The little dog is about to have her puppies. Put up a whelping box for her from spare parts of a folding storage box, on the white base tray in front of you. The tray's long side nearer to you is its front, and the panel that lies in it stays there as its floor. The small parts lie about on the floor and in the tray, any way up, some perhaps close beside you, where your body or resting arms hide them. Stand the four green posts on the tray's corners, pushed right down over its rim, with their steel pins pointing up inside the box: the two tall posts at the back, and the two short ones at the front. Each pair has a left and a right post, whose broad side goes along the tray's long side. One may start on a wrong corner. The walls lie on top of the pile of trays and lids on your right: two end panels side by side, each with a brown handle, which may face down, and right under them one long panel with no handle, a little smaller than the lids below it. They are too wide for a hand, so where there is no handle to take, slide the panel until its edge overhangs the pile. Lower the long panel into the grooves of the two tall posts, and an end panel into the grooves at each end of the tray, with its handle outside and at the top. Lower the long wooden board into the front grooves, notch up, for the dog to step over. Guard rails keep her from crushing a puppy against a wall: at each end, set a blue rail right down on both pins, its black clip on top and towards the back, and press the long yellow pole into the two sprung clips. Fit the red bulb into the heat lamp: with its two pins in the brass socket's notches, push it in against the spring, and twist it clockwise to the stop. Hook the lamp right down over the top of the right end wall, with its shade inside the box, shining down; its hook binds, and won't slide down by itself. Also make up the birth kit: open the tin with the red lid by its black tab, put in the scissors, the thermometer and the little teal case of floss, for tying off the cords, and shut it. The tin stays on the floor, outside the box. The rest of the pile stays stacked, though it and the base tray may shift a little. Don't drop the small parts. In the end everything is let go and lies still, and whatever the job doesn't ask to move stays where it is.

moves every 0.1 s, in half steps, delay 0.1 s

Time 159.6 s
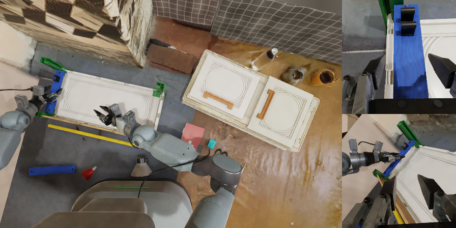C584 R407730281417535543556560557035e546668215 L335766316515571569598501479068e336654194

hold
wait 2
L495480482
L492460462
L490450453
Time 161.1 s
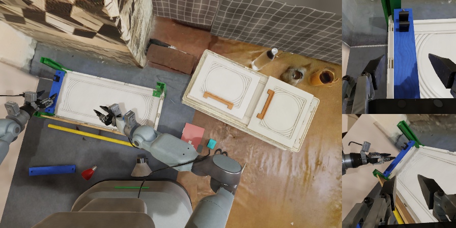C584 R407730281417535543556560557035e546668215 L333756307515571569598500478068e327644184

L497486442489524517516
L497484427486530519511
L509484427487532516500
L508488425488530518500
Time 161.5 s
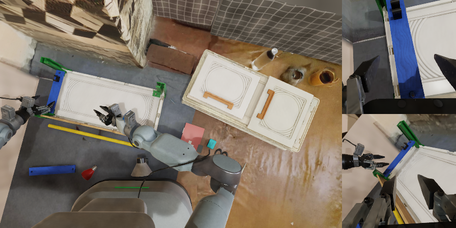C584 R407730281417535543556560557035e546668215 L331753296517577561592509462084e322635181

L505490425486528519500
L509496453489518509500
L509494456492518510500
L504494437489524517500
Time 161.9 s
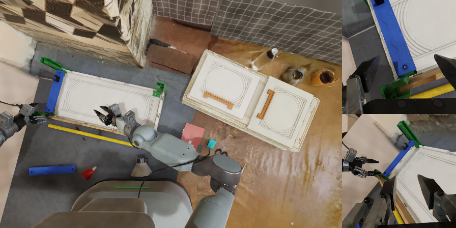C584 R407730281417535543556560557035e546668215 L332751284518584552583515446084e318624179

L501496451491516511500
L507498452491516508500
L503498436488524515500
L499498448492518513500
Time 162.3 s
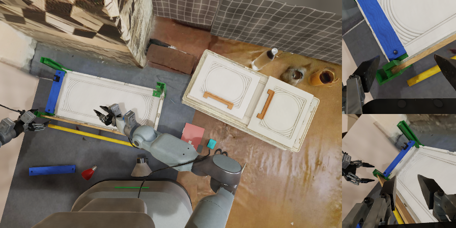C584 R407730281417535543556560557035e546668215 L331750273516589543573519434084e316616178

L506498448491516511500
L503500433487522516500
L503500447491516511500
L507502445489516509500
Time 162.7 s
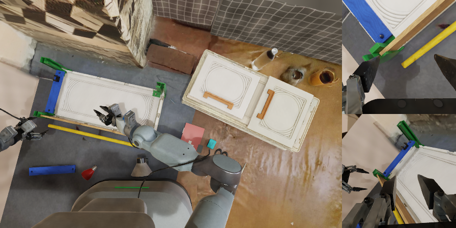C584 R407730281417535543556560557035e546668215 L330749262512593535561521424084e314609177

L502504431488520515500
L502504441491516511500
L507508438489516509500
L499508431487520513500
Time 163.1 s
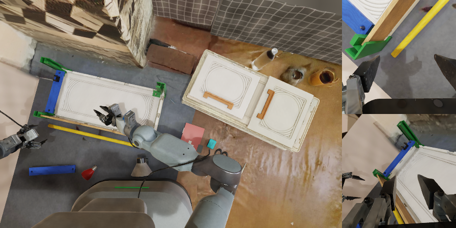C584 R407730281417535543556560557035e546668215 L330750250507596528550521416084e314603177

L503506436489518512500
L504508435488516511500
L503512428486518512500
L502514427486518512500
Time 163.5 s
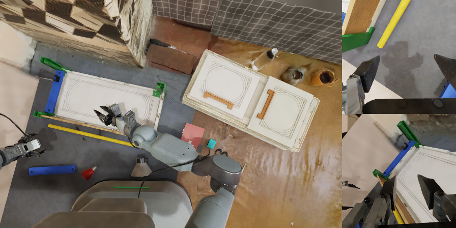C584 R407730281417535543556560557035e546668215 L329751237501598519536517408084e314600177

L502514427488516511500
L500516425488516511500
L501518422488516511500
L504512452493510504500
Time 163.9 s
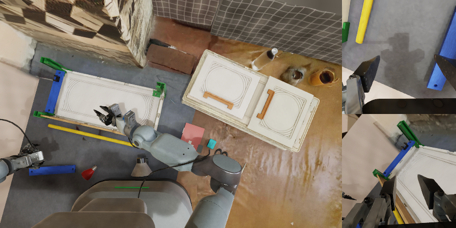C584 R407730281417535543556560557035e546668215 L329754223494599511523512404084e314598177

L504514452492510503500
L497518442490512507500
L501522430487512506500
L505516451492508503500
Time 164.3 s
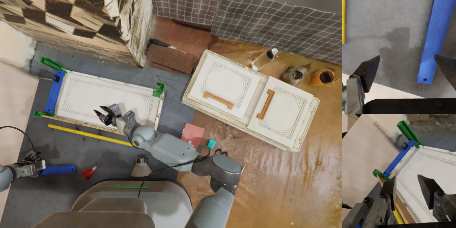C584 R407730281417535543556560557035e546668215 L328757212490599506515507401084e314599177

L502512460495506503500
L502512463495506503500
L503514462494506502500
L500512471496506501500
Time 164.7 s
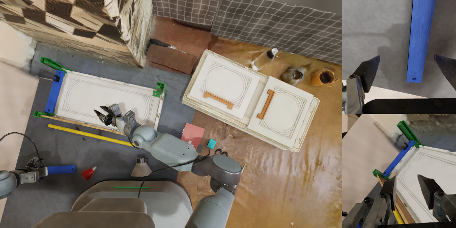C584 R407730281417535543556560557035e546668215 L329759204488599502510503401084e314600177

L499510477497504502500
L497508481
L499506481497502502500
L498506482
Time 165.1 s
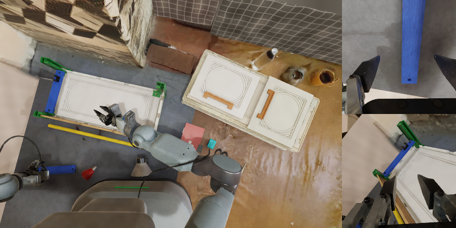C584 R407730281417535543556560557035e546668215 L329761200487599501507502400084e314602177

L502506484497502499500
L501506483497504499500
L497506488
L497504492
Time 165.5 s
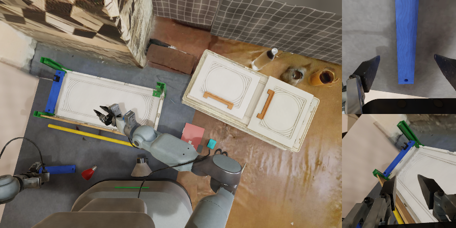C584 R407730281417535543556560557035e546668215 L329762197487599499505500400084e314602176

hold
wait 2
L498530497
L496552498
L496548501
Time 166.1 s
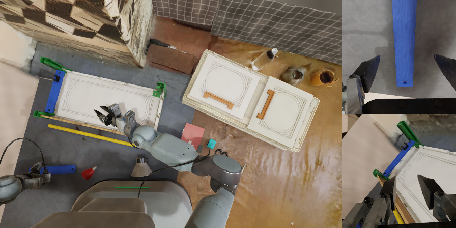C584 R407730281417535543556560557035e546668215 L329766196487599499505500400084e314606176

L489538505
L492534506
L493528504
L492522503
